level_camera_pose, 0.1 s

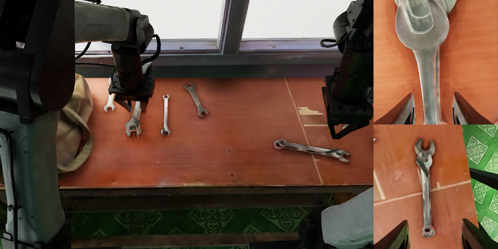R 316 427 329, 19 98 -5, -20 -1 -98, 48. L -122 529 455, 0 100 -1, 100 0 -7, 36. Camera 554, 1 80 60, 100 -2 0
R579607332519598495480499402048 L469632364500600499600500493036

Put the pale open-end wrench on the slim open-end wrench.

L469631364500600499600500493048
